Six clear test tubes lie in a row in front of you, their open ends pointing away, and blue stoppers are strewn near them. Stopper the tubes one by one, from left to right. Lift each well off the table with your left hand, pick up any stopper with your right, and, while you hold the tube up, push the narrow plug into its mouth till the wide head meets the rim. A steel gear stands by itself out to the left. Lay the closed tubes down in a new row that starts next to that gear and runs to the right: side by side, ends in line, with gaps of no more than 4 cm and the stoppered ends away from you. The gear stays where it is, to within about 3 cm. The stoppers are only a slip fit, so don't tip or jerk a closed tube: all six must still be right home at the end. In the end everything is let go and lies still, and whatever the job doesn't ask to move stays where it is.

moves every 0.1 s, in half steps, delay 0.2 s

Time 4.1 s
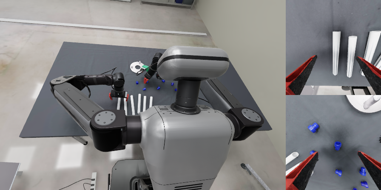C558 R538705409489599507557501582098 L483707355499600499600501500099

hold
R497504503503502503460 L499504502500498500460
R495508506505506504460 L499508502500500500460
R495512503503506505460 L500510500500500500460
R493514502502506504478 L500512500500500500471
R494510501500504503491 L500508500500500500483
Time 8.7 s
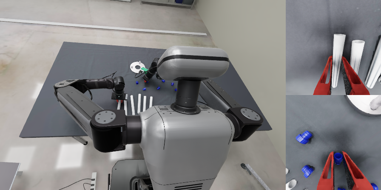C558 R535715411483598513561500579020 L484716355501600500600499500019

R502462504 L496464502
R505462507 L494466501
R505468507 L494472501
R503480505 L494484501
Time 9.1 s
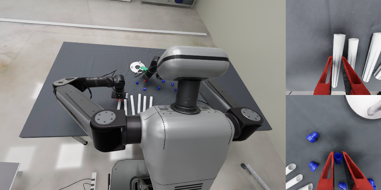C558 R534710410483598513560500580020 L484711355501600500600499500019

R503490503 L494492498
R503496500 L494496498
L494496498
L496498499
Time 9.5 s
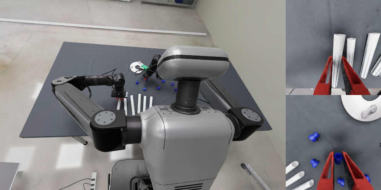C558 R534707411483598513560500580020 L484708356501600500600499500019

L496498499
L496496499
L496496499
L496498499
L496498499
L496498499
L496498499
L497498497
L501496498500500497490
L514494499500504490490
L533488501502510478490
L549482504504514467490
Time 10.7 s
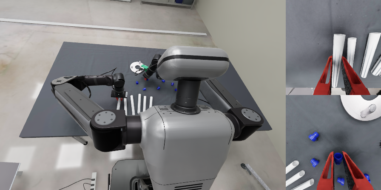C558 R534707411483598513560500580020 L484708355502600500600498500019

L556472507508514460490
L560460509510514456490
L561448511513514453490
L560440516515512453490
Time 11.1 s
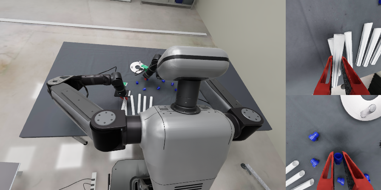C558 R534707411483598513560500580020 L496704356527596502596474489019

L552436519519508456490
L544434519519506461490
L533440517517504467490
L521450515513504475490
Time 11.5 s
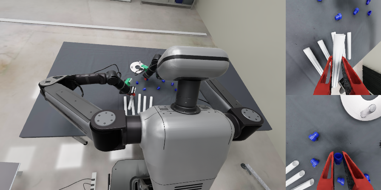C558 R534707411483598513560500580020 L509692360557581509581446476019

L510470510509500486490
L502486504504498495490
L501496498
hold
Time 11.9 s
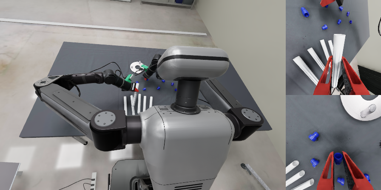C558 R534707411483598513560500580020 L513684362569571514571437470019

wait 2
R498500499
R496496499502504504490
R488490498504508508490
R484484500508512512490
R480478499510516516490
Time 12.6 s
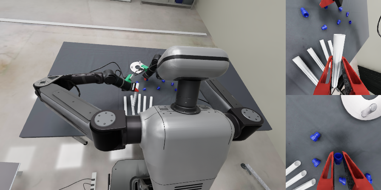C558 R533707410482597513562501578020 L513684362569571514571436470018

R477472494510516519490
R475466490509518523490
R474460484507518526490
R474454478505518528490
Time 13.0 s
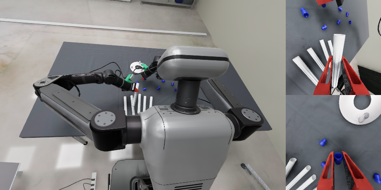C558 R528702408472594521572506569020 L513684362569571514571436470018

R473450473504518532490
R472446464502516535490
R478446458498514534490
R482446456496512533490
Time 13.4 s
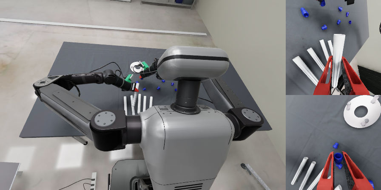C558 R521692402456585528578521558020 L513684362569571514571436470018

R483446455494510532490
R486450454494508529490
R489454457494506526490
R495462462493504521490
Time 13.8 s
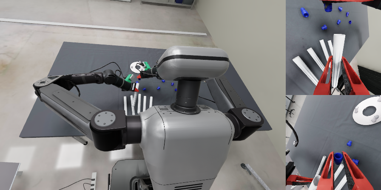C558 R516682392440575529576543549020 L513684362569571514571436470018

R497470472496502515490
R499482486498502509490
R500492497
hold
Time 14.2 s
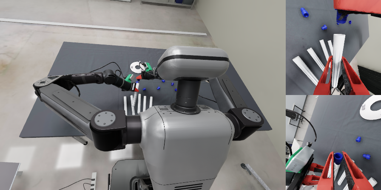C558 R515675384432568527572554544020 L513684362569571514571436470018

hold
R497496500
R497496500
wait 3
R499506494
R500514490500496500490
R502520488
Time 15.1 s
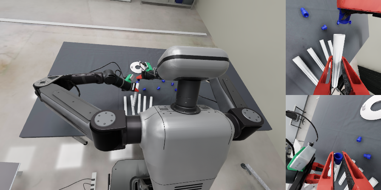C558 R515674384431567528571555544020 L513684362569571514571436470018

R503524487
R503520490
R500514487
R499510489
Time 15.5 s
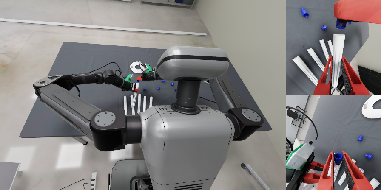C558 R515676383430567527570555545020 L513684362569571514571436470018

R497508487
R499508489
R492500488497502500490
R483492489494504501490
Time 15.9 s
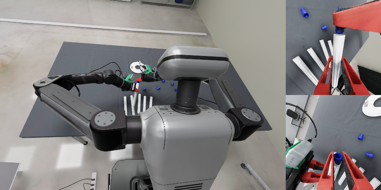C558 R515677381430567527570555545020 L513684362569571514571436470018

R485492490
R488494490495502503490
R498502493492506504490
R502504494491506505490
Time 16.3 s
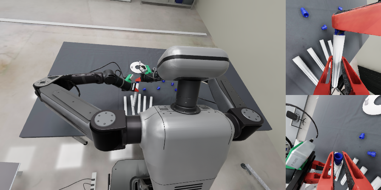C558 R513677380431567528572557541020 L513684362569571514571436470018

R504504493489506504490
R504504493489508504490
R504506493491508505490
R502506491495504503490
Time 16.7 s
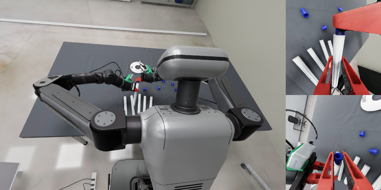C558 R514677380431567527572561533020 L514683362569571514571436470018

R501506493
R499504494
R499502494
R499502494
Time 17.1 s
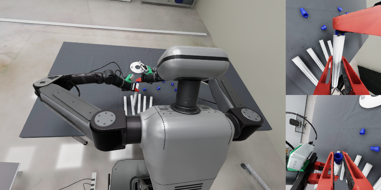C558 R514677380431566527572563529020 L514683362570570514571436470018

R499502494
R499502494
R498502493
R498502496
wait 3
R499508494488510505490
R502514491475520511490
R501514486485512508490
R501510486
